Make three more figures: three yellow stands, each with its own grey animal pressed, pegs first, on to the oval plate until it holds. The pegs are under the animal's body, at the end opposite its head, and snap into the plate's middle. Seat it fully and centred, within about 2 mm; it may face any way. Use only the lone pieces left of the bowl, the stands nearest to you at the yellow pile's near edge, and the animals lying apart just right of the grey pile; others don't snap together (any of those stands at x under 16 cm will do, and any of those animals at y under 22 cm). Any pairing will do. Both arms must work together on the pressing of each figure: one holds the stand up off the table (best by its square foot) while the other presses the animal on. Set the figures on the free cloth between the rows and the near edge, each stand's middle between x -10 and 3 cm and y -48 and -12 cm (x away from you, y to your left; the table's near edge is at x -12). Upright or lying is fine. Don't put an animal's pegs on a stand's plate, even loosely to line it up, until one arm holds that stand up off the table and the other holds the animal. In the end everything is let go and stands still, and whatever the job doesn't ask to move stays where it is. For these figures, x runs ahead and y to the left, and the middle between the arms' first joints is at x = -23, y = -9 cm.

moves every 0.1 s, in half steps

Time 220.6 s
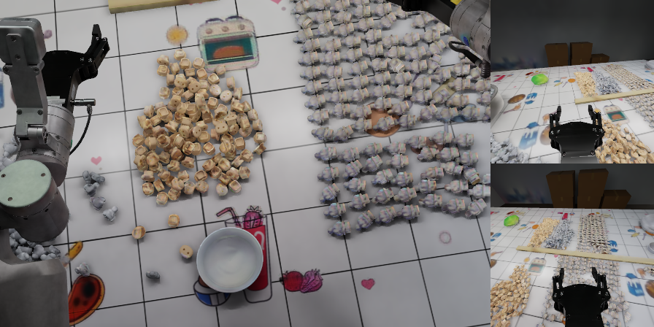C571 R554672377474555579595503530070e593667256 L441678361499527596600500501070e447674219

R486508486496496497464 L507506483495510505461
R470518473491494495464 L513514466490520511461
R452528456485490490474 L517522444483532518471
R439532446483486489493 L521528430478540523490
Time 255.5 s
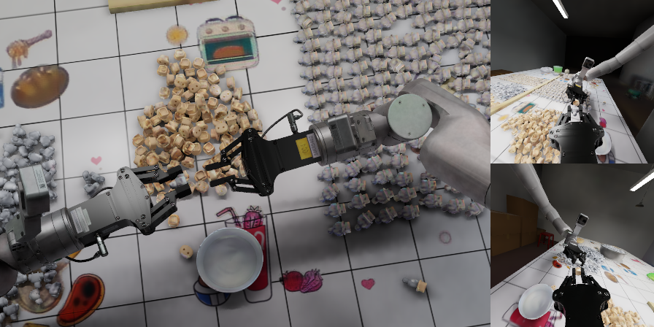C571 R487686311405496470472473592013e596654278 L481684311591499542541486410020e404644219

L528502502498492500490
L528506502498492500490
L524506500
L520504499
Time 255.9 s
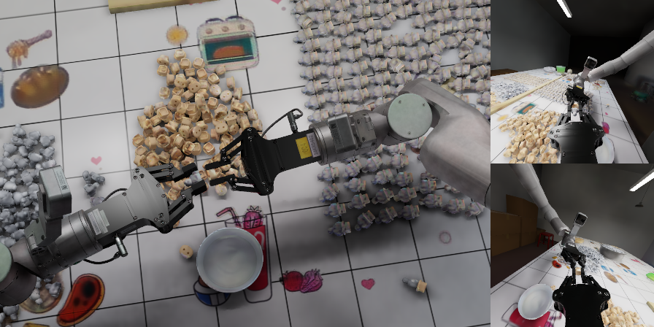C571 R486686312405496470473473592013e596654278 L485684312589500546545486412020e405644218

L516502502
L516502502
L512502502
L512500502
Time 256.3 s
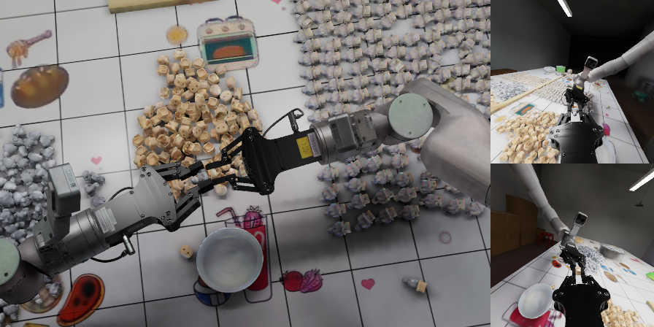C571 R487687312405496471473473592013e596654278 L487685313589500546545486412020e406645218

L510500501
L508498499
R497498495 L508498499
R497498495 L508498499
R497498495 L503498496500502500514
R497498495 L499498496500502500513
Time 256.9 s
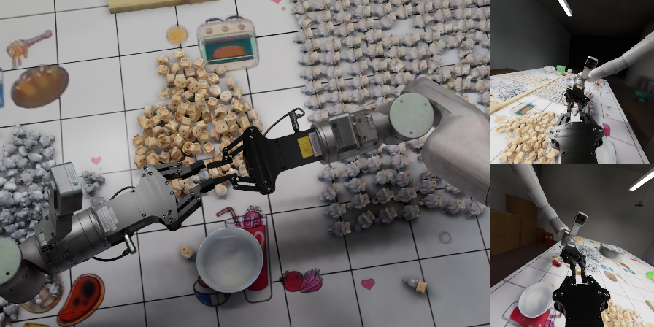C571 R487687312405496470473473592013e596654278 L488685313589500546545486412025e406645218

R497498495 L499498496500502500511
hold
L489502494
L481502491
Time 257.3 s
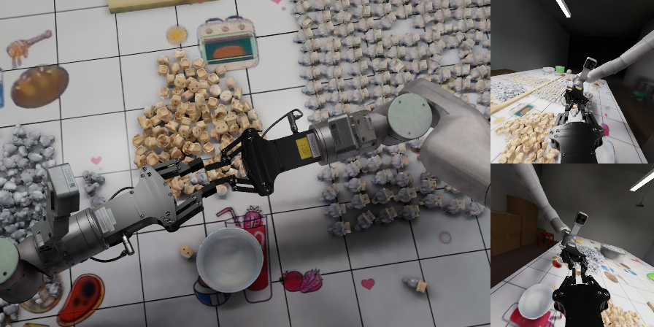C571 R487686311405496470472473592013e596654278 L487684312589500545544486411031e405645218

L477504491
L485506494
L487506494
L485506494
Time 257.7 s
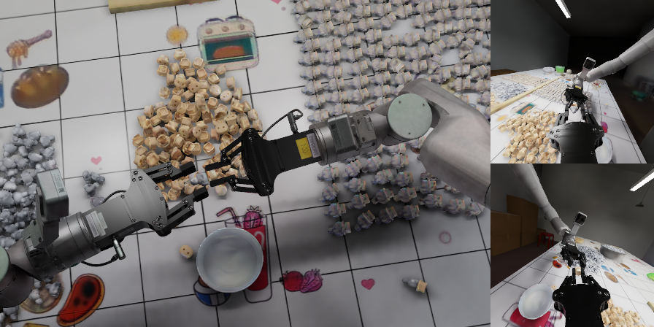C571 R487686311405496470472473592013e596654278 L484684311589500545544486411031e404643217

L483506493
L481506493
L485506494
L490506497
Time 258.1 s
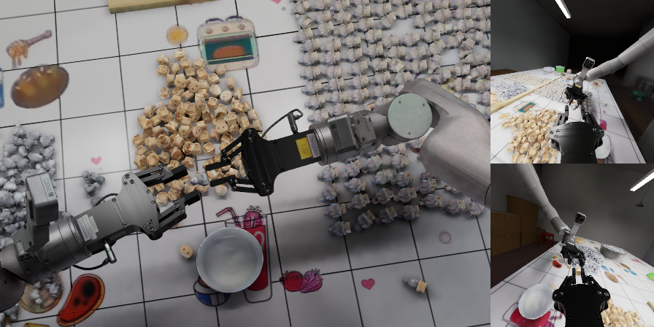C571 R487686311405496470472473592013e596654278 L482684310589500545544486411031e404642216

L494504497
L496504499
L496504499
L498504498
L498504500
hold
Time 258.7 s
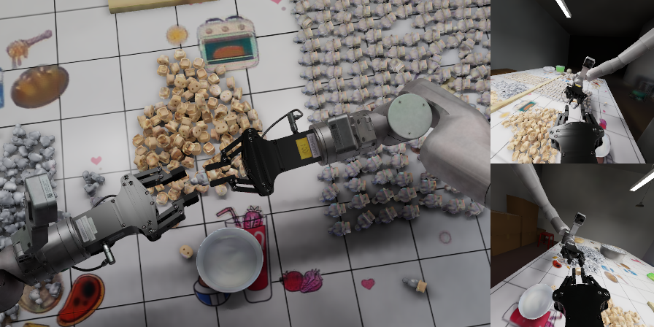C571 R487686311405496470472473592013e596654278 L482685309589500545544486412031e403642216

hold
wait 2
R524510487500502490490 L492508501502506510508
R550522475499502482490 L484514502505514521508
R585538458499502469490 L471518506507522535505
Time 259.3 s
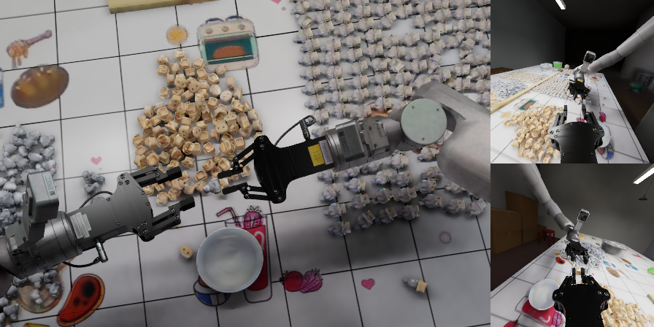C571 R492689308404504471471476593013e605652276 L480687309592509538539492408038e403641218

R603546447498504461490 L465522507510526544500
R614548440498504457490 L460520512511528546500
R616548439496502457490 L462522512509528546500
R616546441496502457490 L462520512511528546500
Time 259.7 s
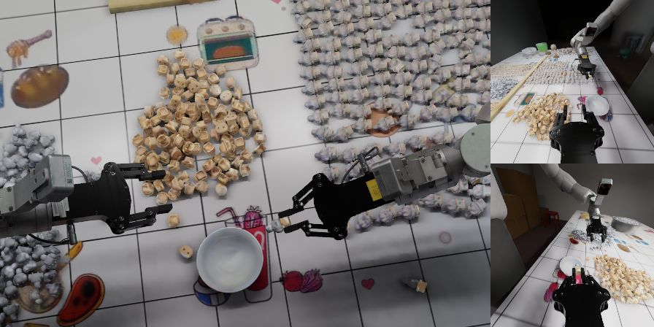C571 R513698297409531473468487594013e625642268 L472693309590538521519508402039e401637225

R616548443496504457490 L462520512511528546500
R614548440498504459490 L464520513511528546500
R612546440498502459490 L466520513509530546500
R599546448497502465490 L468518509509530546500
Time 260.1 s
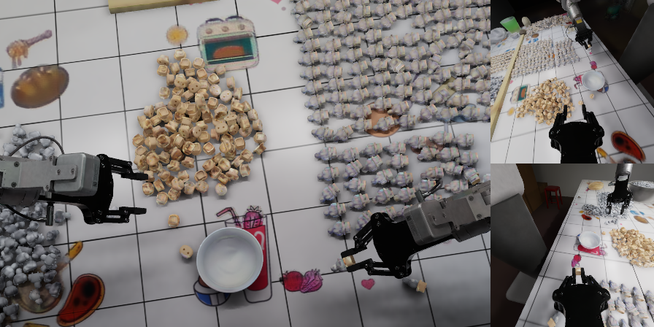C571 R535708286420555474468497595013e638630260 L464699311575566506494517402039e401634231

R585546456498502473490 L470518512511530546500
R559540468498502486490 L470518510511530546500
R537534479499502494490 L472518510510530544500e502474543
R517520492 L471520508510532544500e501470545
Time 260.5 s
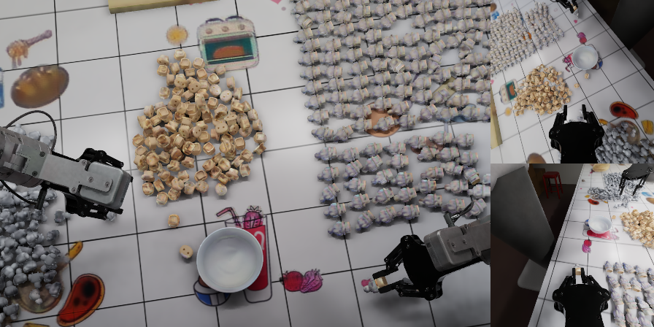C571 R545715281425561475469501595013e642625256 L456705312549587499468517407039e402632239

R509510497 L466520509509532548500
L471520508509532546500
L474520508510532544500
L475526506508528542500e509480536
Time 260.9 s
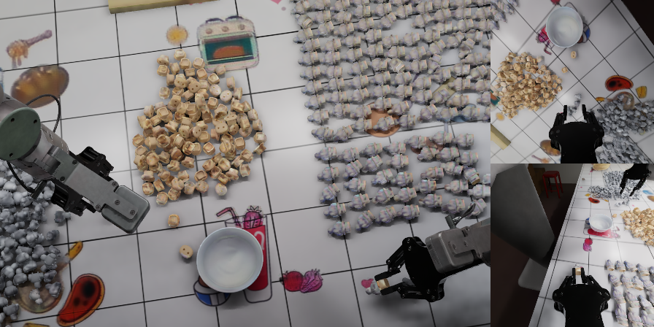C571 R546715280425561475469501595013e642625256 L448710313517599498445507417039e403629245

L477528505507526537500e509476536
L479526505504518525500
L488526502502510512500
L494518501501504506500
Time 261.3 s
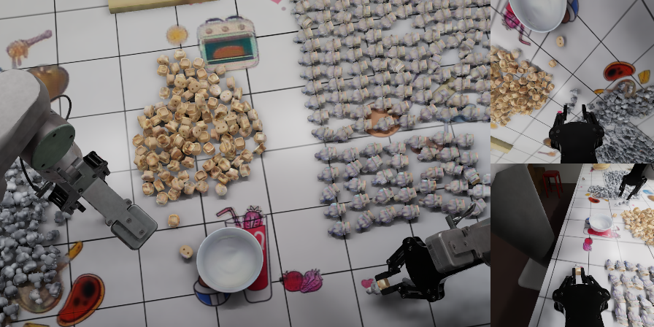C571 R546716280425562475469501595013e642625256 L444715314501600500436500424039e404627249

L500508498e501490508
L504502499e499488508
hold
hold
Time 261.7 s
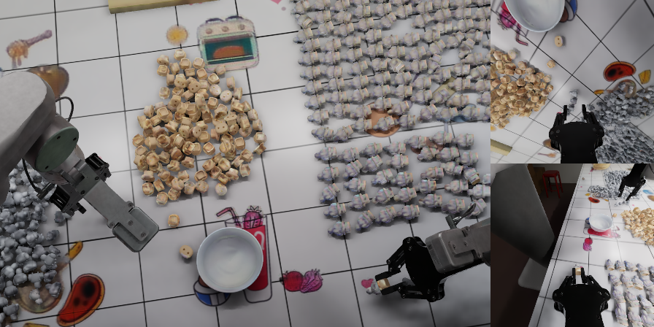C571 R546716280425562475469501595013e642625256 L444716314500600500435500424039e404626250

hold
hold
R500504500 L500506500500498500489
R500508498 L500512500500494500489
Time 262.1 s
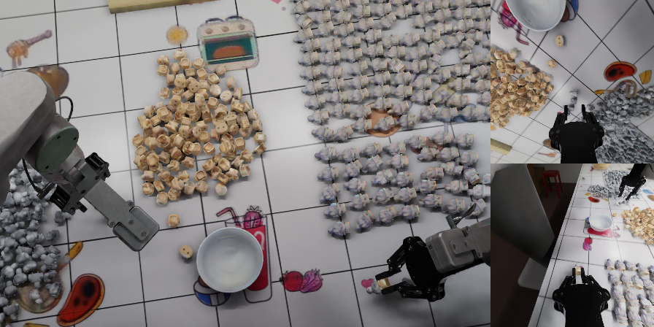C571 R546716281425562475469501595013e642626256 L444716314500600500436500423033e404626251

R500512498 L500520498498492502492
R501516496 L502526498498492502500e506490515
R500516498 L502528498e506486517
R498512498 L496524501500498502500
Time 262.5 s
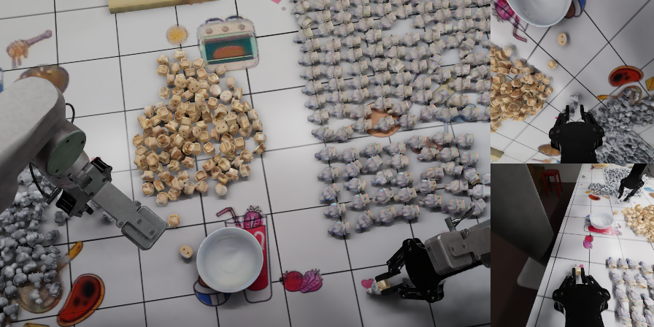C571 R547719281425562475469501595013e641627256 L444721314500600499440499420028e405625253

R498506498 L498520502
R498502498 L500516500
R498500498498498500516 L498510498
R498500498498498500516 L498506498e501490506
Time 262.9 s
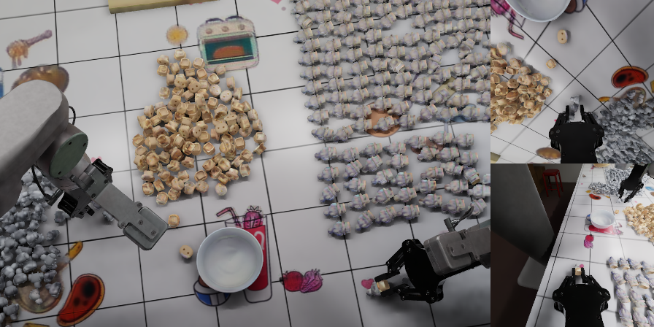C571 R546719280426562474468501595019e641627256 L444723314500600499440499420028e406626253

R496500499500500500514 Le501490506
hold
hold
hold
hold
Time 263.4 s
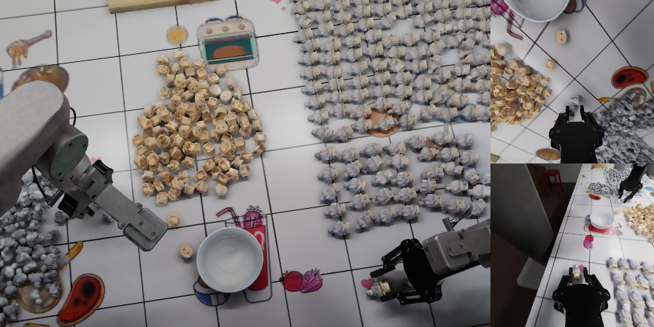C571 R546719280425562475469501595028e641628257 L444724314500600499440499420028e406625254

L500500502500500500472
L500500500500500500472
L500500500500500500481
L502500500500500500481
L502500500500500500481
R504484501
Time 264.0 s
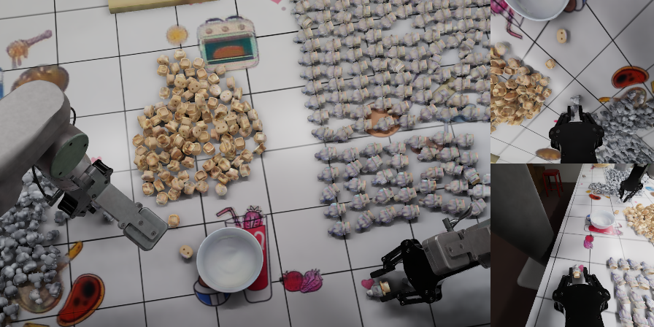C571 R546719280426562474468501595028e641627257 L444724314499600499440499420020e406625254

R508466503
R489456517500504498500
R468456526503506494500
R428466532503506490500 L500486500e495476505
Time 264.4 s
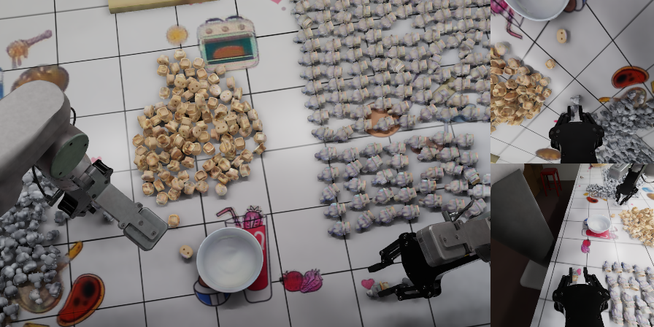C571 R543713282428565476471503596028e641626257 L444723314500600499440499420020e406624254

R399476539504510488500 L500472500e493468505
R374480542505510491500 L500456502501500492490
R370482541506510489500 L502452498501500482490
R370482541506510489500 L505454497499502467490
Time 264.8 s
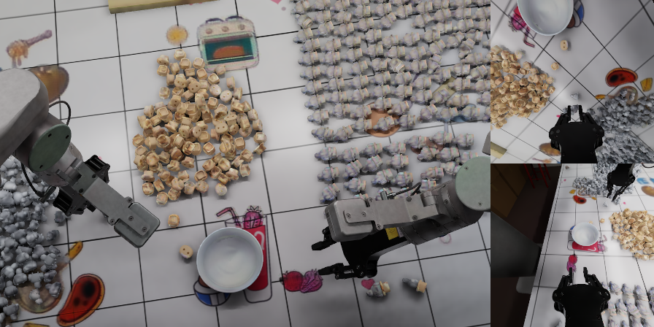C571 R521711290434573483480505598028e631636266 L446716313510599498439504421020e403619252

R368480541506508489500 L509458497499502455490
R368484541506510489500 L503464496499500451490
R368486541506510489500e379556555 L501468492497500451490
R369492537506510487500 L503470490497500453490e492496485
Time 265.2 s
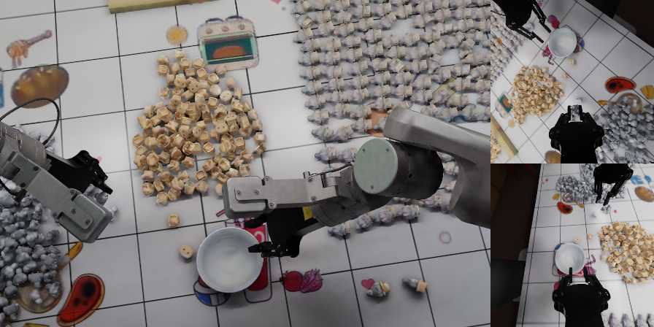C571 R498710298442581491488503599028e610647277 L450707312544590495443524422020e400618246

R369494539504510486500 L503470492497500453490
R375502536504510488500 L499476494495502463490
R386512533504510488500 L497484495496500471490
R418518522503506492500 L500494498498500484490
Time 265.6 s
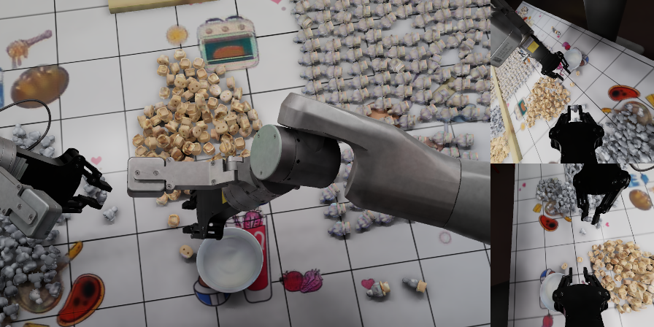C571 R476712304449586496496502600028e586651284 L451702310565575493450536422020e400619246

R443518514 L496502499
R474512510
R491504507
R499500506
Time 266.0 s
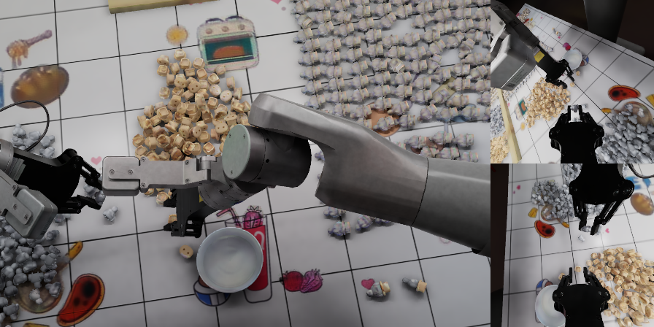C571 R471714305450586497496501600028e579652284 L451702310566575493450537422020e400619246

hold
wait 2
R497506504501506496492
R496512501499510492492
R492516497499512492495
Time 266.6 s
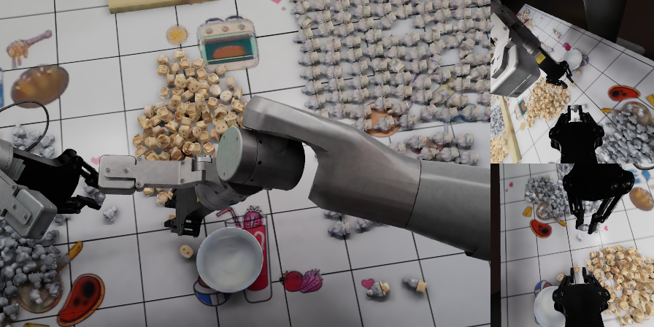C571 R471716306453588500501501600021e577652284 L451702310566575493450537422020e400619246

R490518499499514494500
R493514495499510496500
R495512495
R498512498e495496503
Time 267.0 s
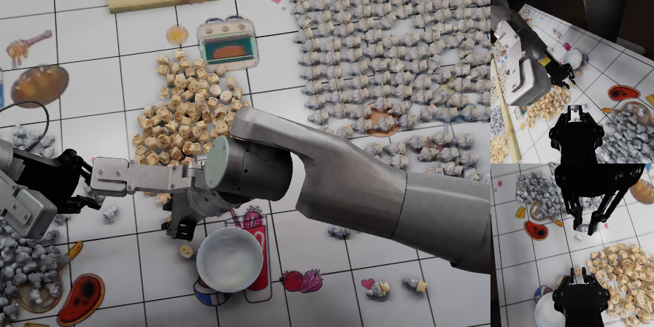C571 R470719306455589502506501600021e574654282 L451702310566575493450537422020e400619246

R500516500500502498500e497494506
R502512502
R500510502
R498510500
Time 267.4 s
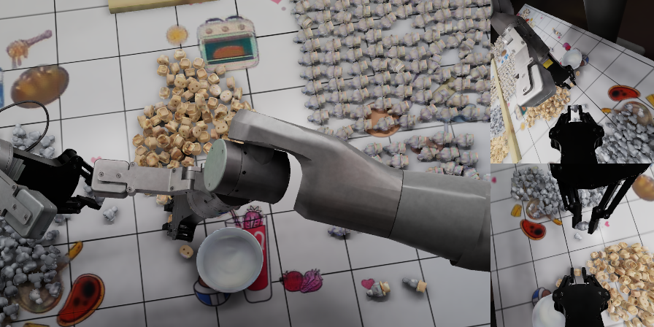C571 R470721306456590503507500600021e574654282 L451702310566575493450537422020e400619246

R498508498
R498504498
R498502498500502500479
R498502498500502500479
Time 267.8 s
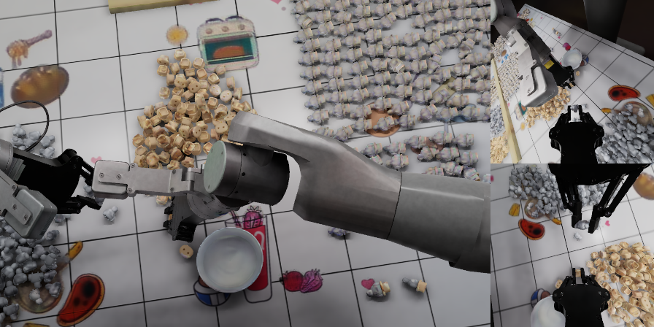C571 R470722306456590503508500600012e573654282 L451702310566575493450537422020e400619246

R498500498498500500489
R500500498498500500488e501494506
R500500500500500500488
hold
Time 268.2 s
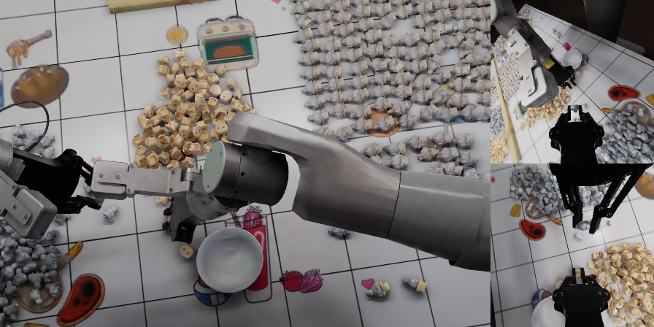C571 R470722306456590503507501600013e573653282 L451702310566575493450537422020e400619246

hold
hold
hold
hold
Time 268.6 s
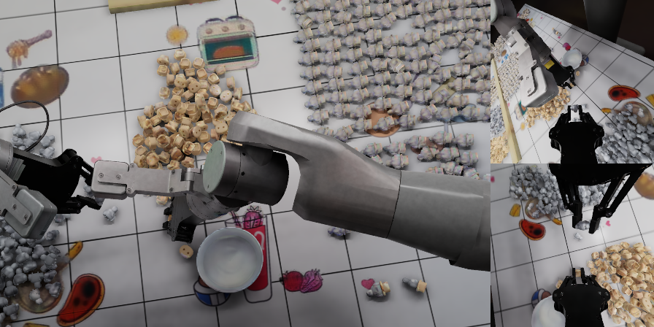C571 R470722306456590503507501600013e573653282 L451702310566575493450537422020e400619246

hold
hold
hold
R500484500 L503498505
R500468500502500502490 L504496511
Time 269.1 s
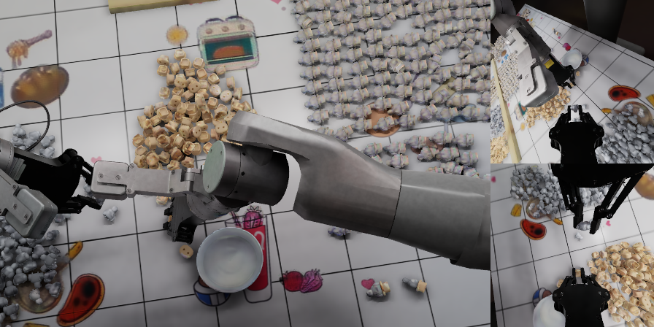C571 R470720306456590503507501600013e574653282 L451702311566574493450537422020e400619246

R495450505508500511490 L509494520
R495442507517502519490 L510492526
R493444507526502530490 L512492528
R491448503533500539490e574522467 L512492530
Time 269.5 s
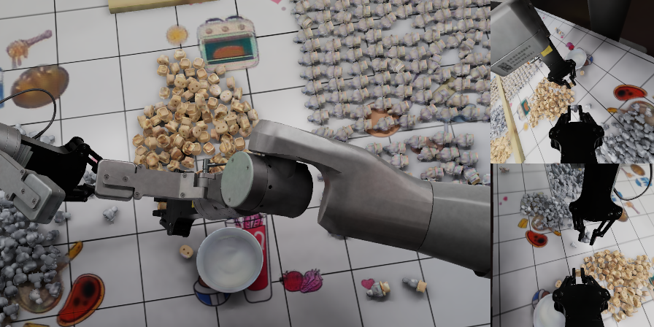C571 R467708308441579516509486599013e582656279 L453701315566574492450537422020e402620250

R498454502534500542490e577520461 L512492528
R500456500535500540490 L510492528
R498458500535502540490 L509492520e507486521
R496458497535500540490 L510492512e504482515
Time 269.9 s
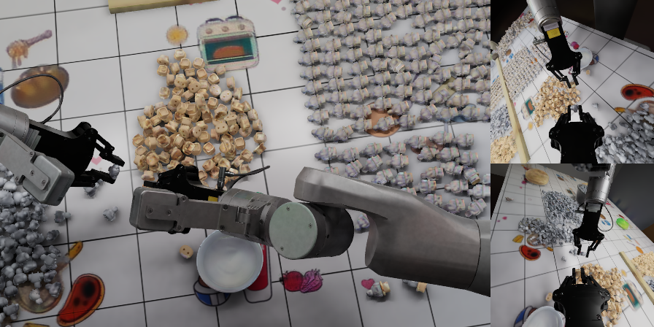C571 R465697310421551535517464592013e594659272 L455700319567574493450537421019e404619253

R496466499531500537490 L506492501
R493472505529502535490 L509490495
R493492509519502521490 L507492495
R491508507509500509490 L503494496
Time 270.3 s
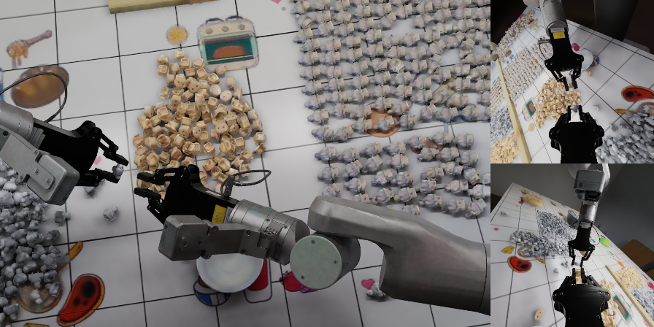C571 R464691311413527542526452584013e598661267 L457699319566574493450537422019e404617253

R491504507505500505490
R496502501
hold
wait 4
L511498496
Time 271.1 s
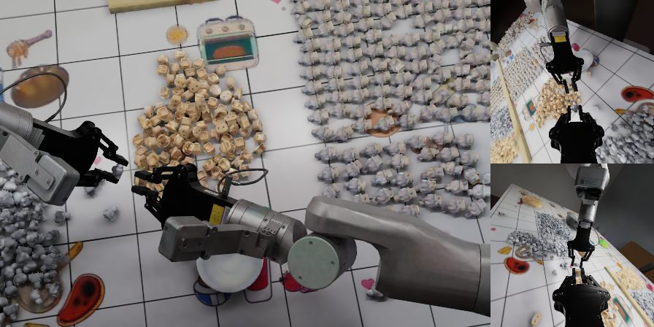C571 R463692312413525542527451583013e597661267 L457698318566575493450537422019e403617253

L523498493502502502490
L530494488
L532492489
L522490489
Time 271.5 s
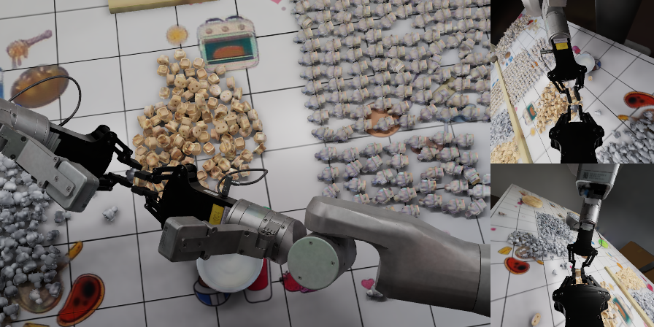C571 R463692312413525542527451583013e597661267 L462697316565575493449537422019e402616252

L514490490
L509490491
L509490493
L507492493
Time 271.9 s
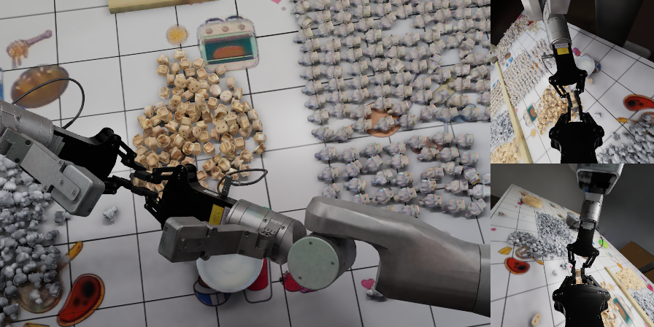C571 R463692312413524542527452583013e597661267 L464696315565576493449536422019e402615250

L509492493
L511492496
R502502502 L511494496
R501502504 L511494496
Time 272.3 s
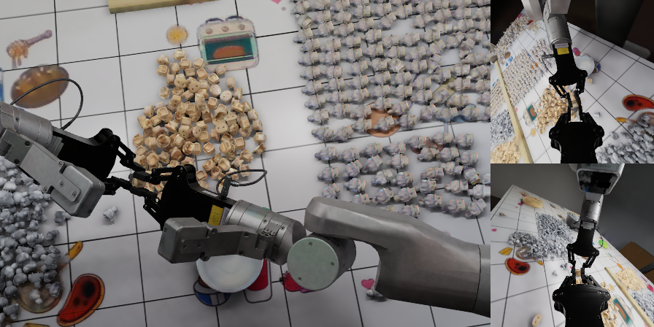C571 R463691311413524542527452583013e597661267 L463696315565576494450536422019e401615250

R501502504 L511494496
R501504504 L508498499503504496514
R501504504 L508500501503504496513
R503502505 L508500501500502498511
R500498500 Le503494509
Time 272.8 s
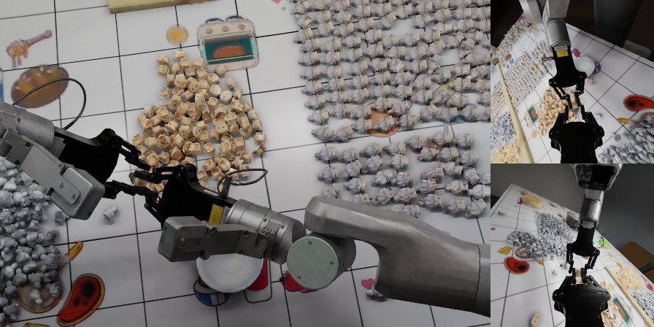C571 R463692312413525542527451583013e597661267 L464696315565575493449538423031e401615250

L491492505
L479484507
L472482510
L470482512
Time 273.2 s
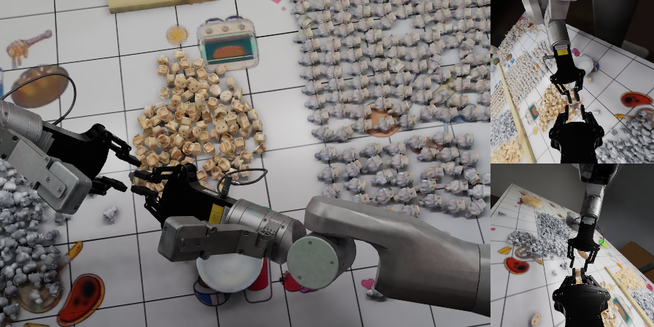C571 R463692312413525542527451583013e597661267 L461693316565575493448537423031e401614250

L480488509
L491494505
hold
hold
